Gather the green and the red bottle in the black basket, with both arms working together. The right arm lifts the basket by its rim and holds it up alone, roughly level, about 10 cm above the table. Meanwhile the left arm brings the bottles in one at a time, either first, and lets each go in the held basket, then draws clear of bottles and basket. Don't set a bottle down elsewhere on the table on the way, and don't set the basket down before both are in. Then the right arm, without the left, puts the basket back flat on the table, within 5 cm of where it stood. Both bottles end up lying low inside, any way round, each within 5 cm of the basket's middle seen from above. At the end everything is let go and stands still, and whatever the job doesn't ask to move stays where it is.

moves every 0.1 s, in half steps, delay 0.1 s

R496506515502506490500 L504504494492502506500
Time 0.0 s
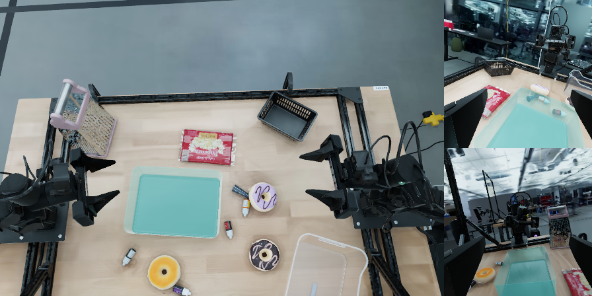C569 R549675306402479500497516599080 L442689308596503528528479406080

R490512528504510483500 L507510486485504511500
R483522562507520466491 L512518473469508520495
R479534586507526451491 L516526462456510530495
R483546612505530441486 L519534448446508541492
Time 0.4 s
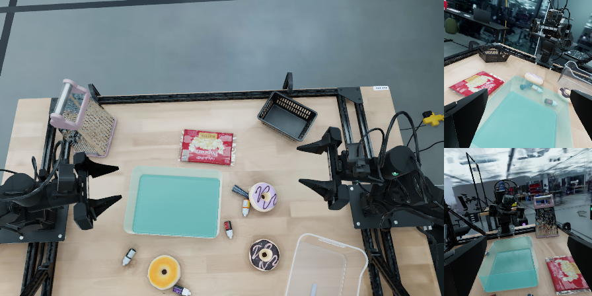C569 R547679317401501513513511599072 L445693303596521520526465410077

R488554623500530439491 L517540440445506548494
R504562629492526442487 L513544435450500555491
R515562624486520447491 L509546431452496560493
R529568622480516454488 L501548423463490564489
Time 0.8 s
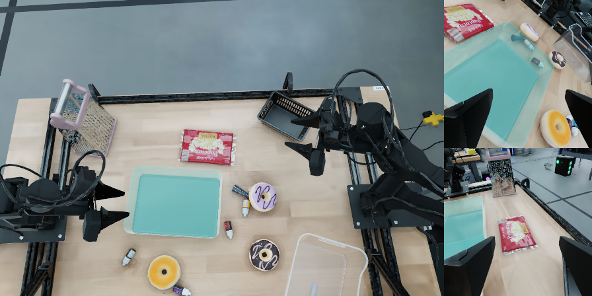C569 R547693342414542529535507593056 L447702290580560505543449426067

R537566615478514459493 L496550421471486567492
R552572608475512467490 L487552414485480570489
R559574601471512473493 L478550416498474571493
R561572585471510480491 L472546421514476562490
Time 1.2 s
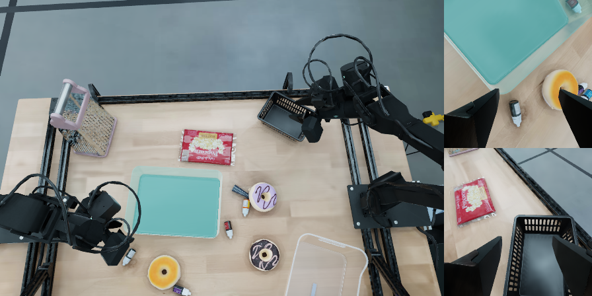C569 R557707364430566526546513588044 L444713273540591504573470439054

R560566572474508485494 L470542430522476551493
R543546549483504490494 L476530449520484535494
R529530531489504494500 L486518467513490520500
R511514510495502498500 L494508487508496508500
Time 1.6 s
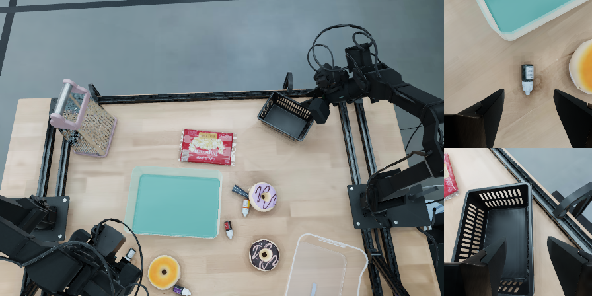C569 R566716374436575519550521584036 L439719263513597520585500447046

R504506505 L498502496
hold
hold
hold
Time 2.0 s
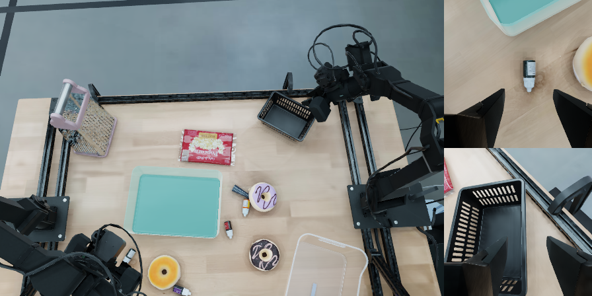C569 R567717375437575519551522583036 L439719262512597522585501447046

hold
R502512495 L507512506
R504524489 L511524510500504500500
R503538488497500499500 L515546515500506500500
R501546487 L516558517500506500500
R498538490 L513558514
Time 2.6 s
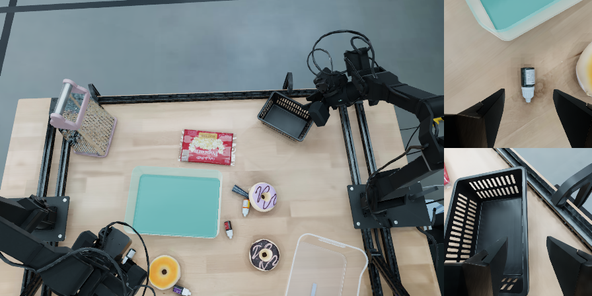C569 R567724373437575518551523583036 L442727265513597521583501445046

R497530493 L506552508
R498516496500500500464 L502540505
R502506499500502500464 L502530504
R500502500500500500477 L501514502500500500460
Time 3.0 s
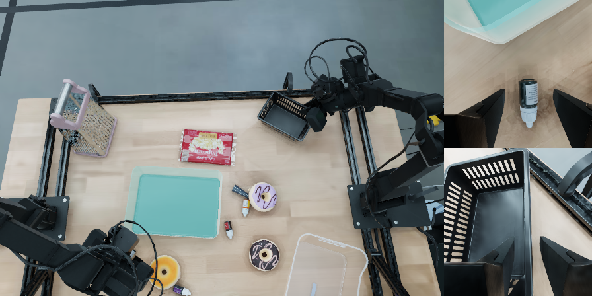C569 R567727372437575518551523583006 L443735266513597521583501444046

R500500500500500500495 L499506503500500500460
R500500500500500500495 L498502501500500500468
R500500500500500500495 L498502501500500500482
L500500500500500500482
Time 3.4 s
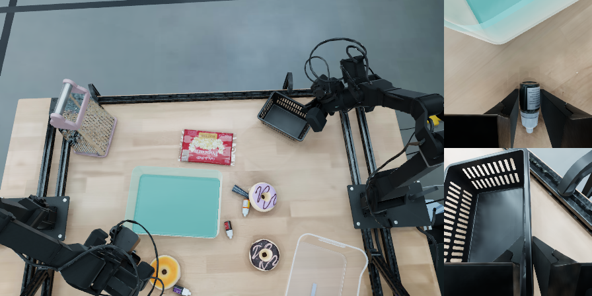C569 R567727372437575519551523583006 L443736266514597521583500444019

L498502501501500502482
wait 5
R500488500 L499484498
R500474500 L496468495
R500450500 L499444498499502498490
R497436499 L501430502499504498490
R478436494500498500495 L517424523501522497490
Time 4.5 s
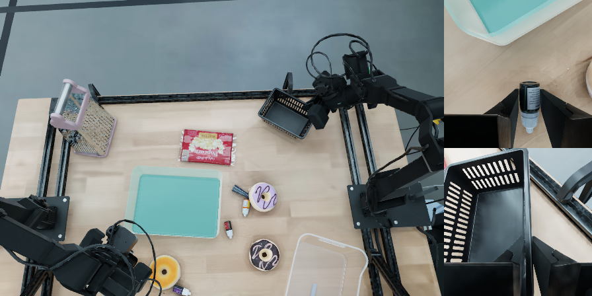C569 R567719372437575518551523583006 L443727266514597520582500443019

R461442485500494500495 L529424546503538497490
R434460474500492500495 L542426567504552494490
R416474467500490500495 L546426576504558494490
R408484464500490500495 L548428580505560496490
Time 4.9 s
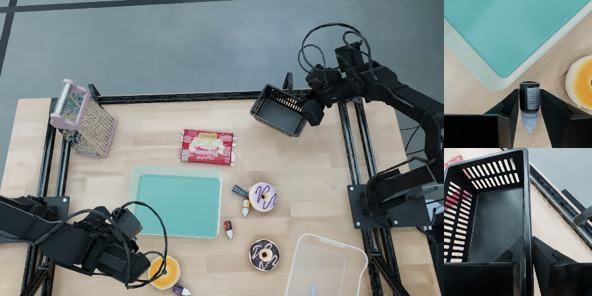C569 R557711368436576515547523585006 L449714276521596517564499423019

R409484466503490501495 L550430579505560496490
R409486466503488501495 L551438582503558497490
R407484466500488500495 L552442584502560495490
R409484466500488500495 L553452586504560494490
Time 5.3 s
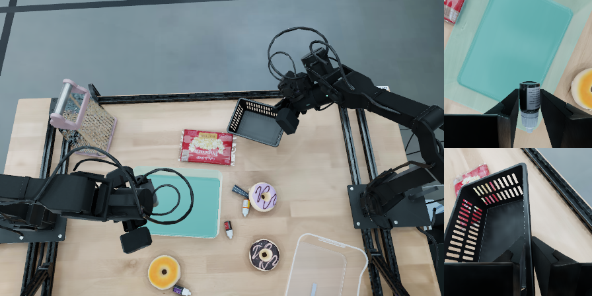C569 R536708360435576510540522589006 L461700294529596505523498403019

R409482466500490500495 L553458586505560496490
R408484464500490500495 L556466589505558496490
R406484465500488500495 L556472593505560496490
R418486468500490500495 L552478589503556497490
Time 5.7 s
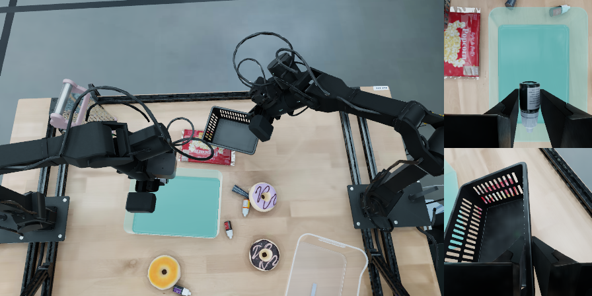C569 R517705353435576505533522592006 L472693312532594493482499402019

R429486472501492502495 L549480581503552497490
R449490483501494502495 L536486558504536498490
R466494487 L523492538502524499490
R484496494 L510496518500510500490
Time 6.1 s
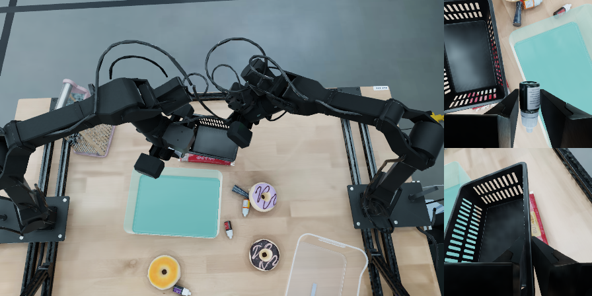C569 R507704349434575502528522593006 L480691324531594485456500410019

R495498498 L502498505
hold
hold
hold
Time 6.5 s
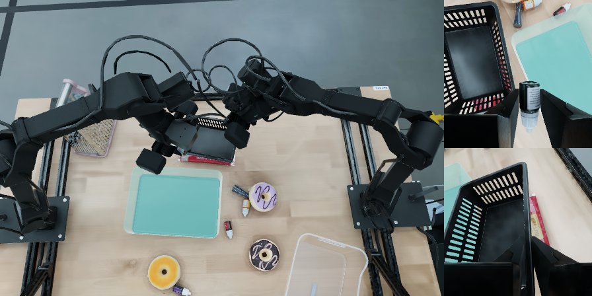C569 R506704349434575502528522593006 L481691325530594484454500411019

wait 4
R498500501496500506495 L508498514502500499490
R499500498492502512495 L518498527503500497490
R498500496487504521495 L532498549504500494490
R498496496485506526495 L541500565505500491490
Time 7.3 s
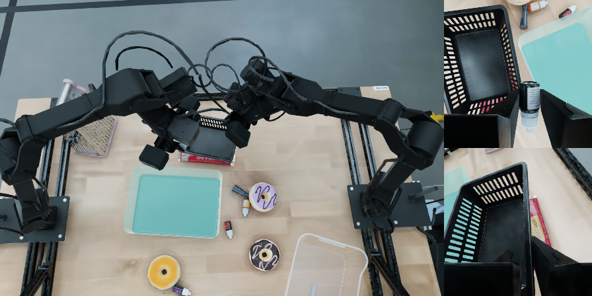C569 R506704349429570500528528592006 L484691330532593486454502411019

R498496496488504523495 L535498555505500491490
R499494498492504517495 L525498537504502494490
R500496500497502508495 L514500516
L505500507
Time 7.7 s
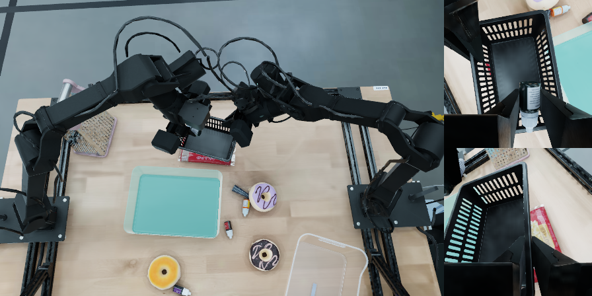C569 R505703348421561499527537589006 L489691338536592488454506411019

hold
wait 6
L503516501497500503490
L506530499496500506490
L513550499495500509490
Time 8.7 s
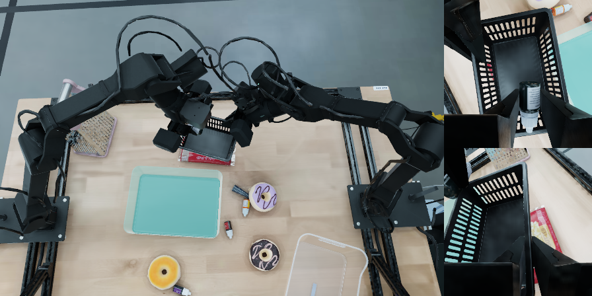C569 R505703349421561499527537589006 L490694338534593486454504411019

L514562498495500509490
L513562499496500506490
L510556498
L508540499
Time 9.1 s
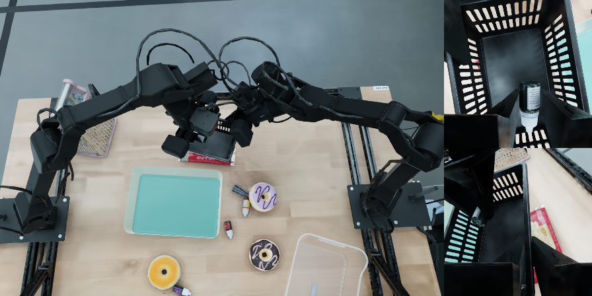C569 R505703349421561499527537589006 L492705338530594484454500411019

L506530499
L504514498500500500514
L502506499501500502509
L500502500501500502508
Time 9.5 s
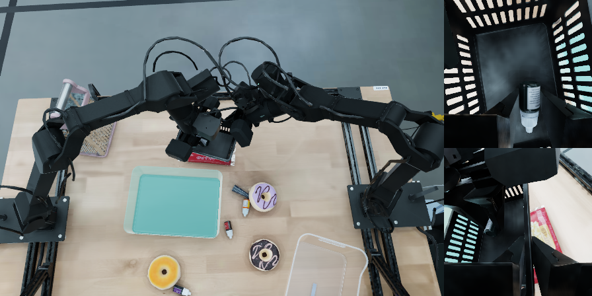C569 R505703349421561499527537589006 L493709338530594484453500412027

hold
hold
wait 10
L496484500
L492470501
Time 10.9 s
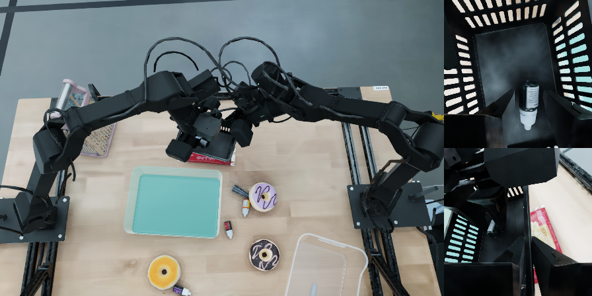C569 R505703349421561499527537589006 L493709337530594484453500412027

L489448500
L488434497
L491434474502496499508
L495444450503494501508
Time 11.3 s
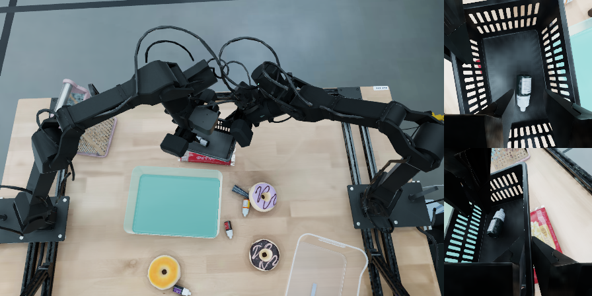C569 R505703349421561499527537589006 L491697336530594485454500411030

L507466412503490503518
L513480390504486505514
L525502378504484505519
L530516380504484505512
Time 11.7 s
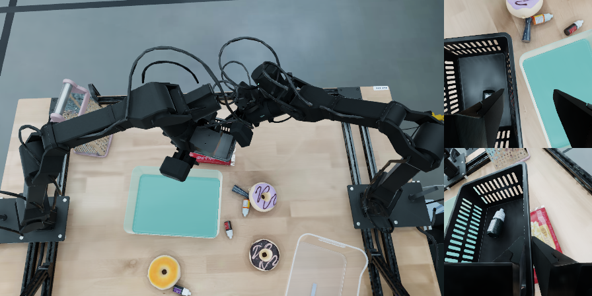C569 R505703349421561499527537589006 L493693319528595489460502408048

L538540392505484507511
L546554399505484507506
L550570410504486505500
L551580421504486505500
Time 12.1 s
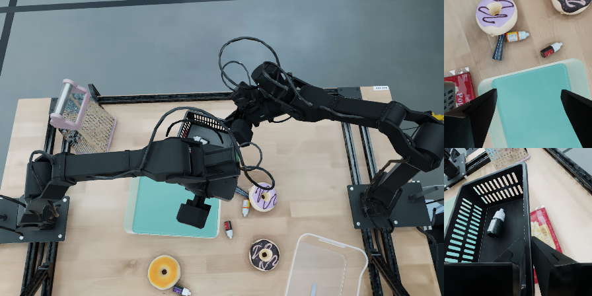C569 R505703349421561499527537589006 L502703295524597497471504404062

L545576432502488505500
L540566441502488505500
L530542459503492501500
L519528474503494501500
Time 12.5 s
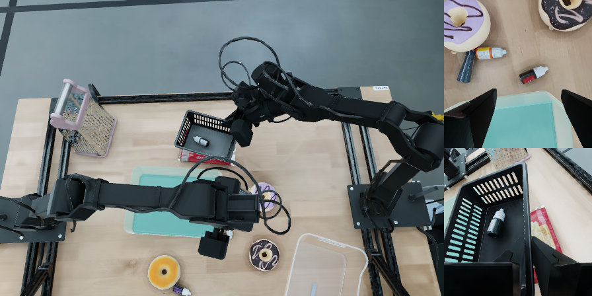C569 R505703349421561499527537589006 L509717283521598501478506403062

L510512489
L504504498
L500500500
hold
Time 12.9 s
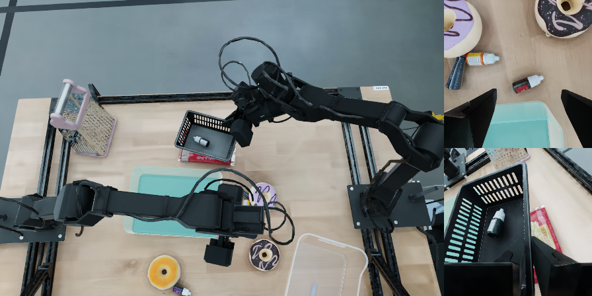C569 R505703349421561499527537589006 L511719282521598502480506402062

hold
hold
hold
L499514498500502504500
L499528498501504506500
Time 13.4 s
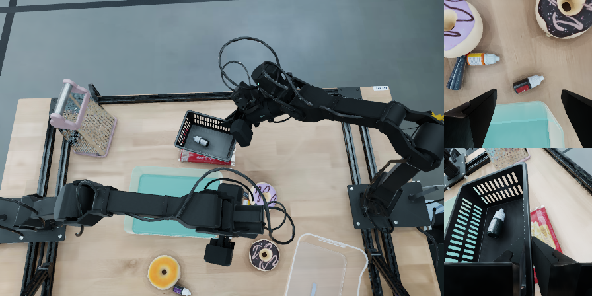C569 R505703349421561499527537589006 L511719282520598502480506402062

L502546499501504513500
L502560499503504516500
L502558499502502514500
L502552499500500511500
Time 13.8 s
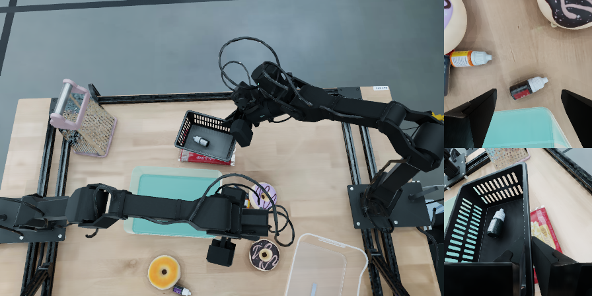C569 R505703349421561499527537589006 L511730282511599503477505403062

L504536500
L502526499500500504500
L494514501
L485506505
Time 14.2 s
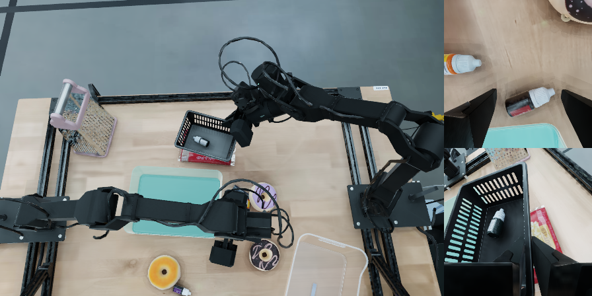C569 R505703348421561499527537589006 L510736282507600503476505403062

L488502503500500500460
L497498503500500500460
L500500500500502500460
L500500500500500500460
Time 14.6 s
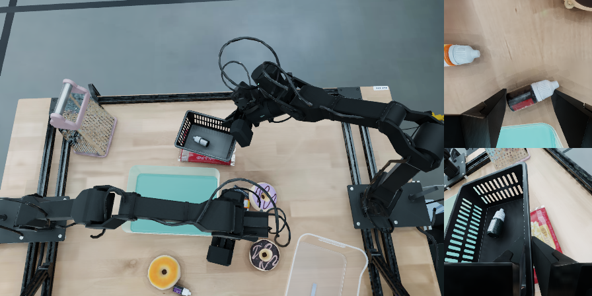C569 R505703349421561499527537589006 L509736283507600503476505403042

L499500498500500500460
L500498500500500500460
hold
hold
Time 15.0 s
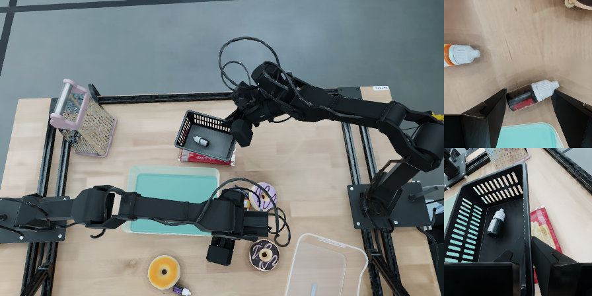C569 R505703349421561499527537589006 L509736283507600503476505403042

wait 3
L499484498500500496490
L499468498499500494490
L496448502500498491490
L493434505500496489490
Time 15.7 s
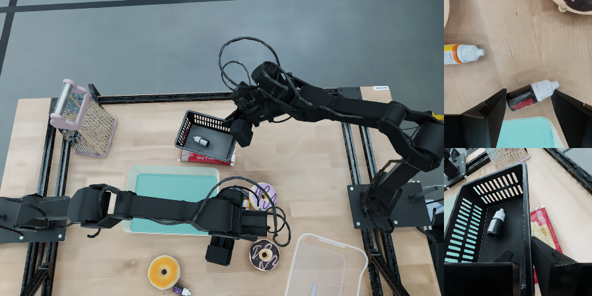C569 R505703349421561499527537589006 L509730283511599503476505403042

L490426526500486489490
L487426545500476489490
L480418570501464487490
L477412582500458485490
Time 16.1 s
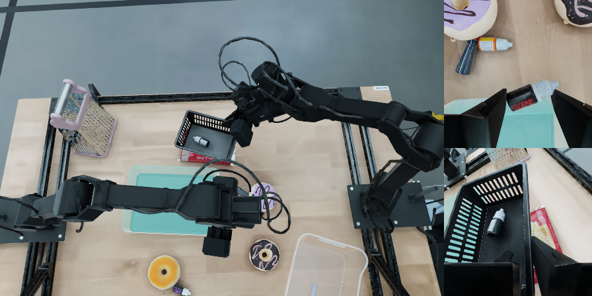C569 R505703348421561499527537589006 L507714290519598505492507401042

L475412594500452485490
L473418597500452485490
L471430604502450484490
L471440609501450482490
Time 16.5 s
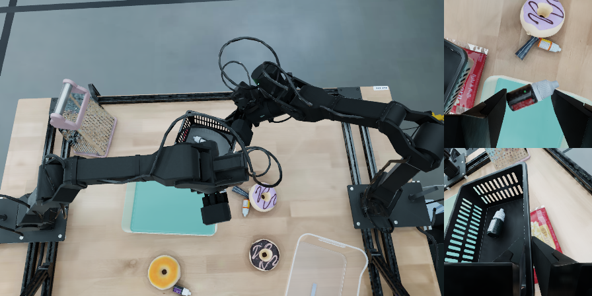C569 R505703349421561499527537589006 L502697310526595514526507404042

L469458618500450485490
L469470623499452483490
L472486610501458487490
L477494597501462487490
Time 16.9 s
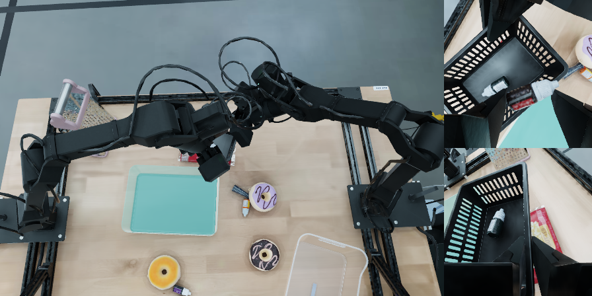C569 R505703349421561499527537589006 L496691334530592524557502418042

L483498566500474491490
L489500544500484496490
L495498519501492497490
L499500507
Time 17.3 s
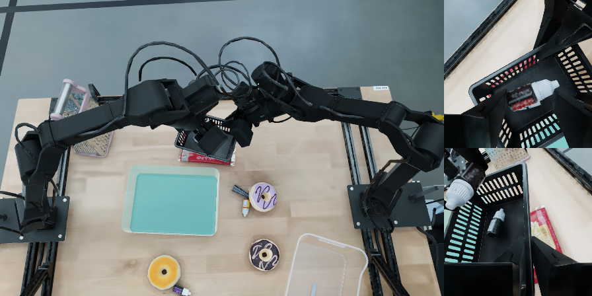C569 R505703349421561499527537589006 L494691344531591528567500426042

hold
hold
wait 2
L504514498
L506528499
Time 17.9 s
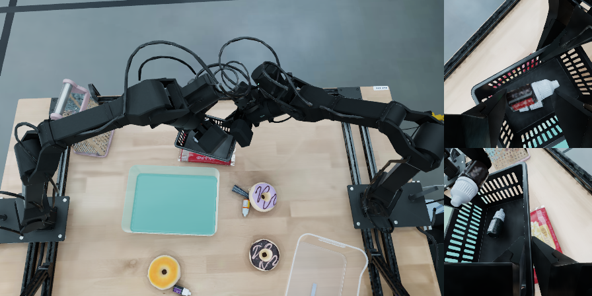C569 R505703349421561499527537589006 L494692344531591529568500426042

L512550497
L516560497
L514560498
L513552499
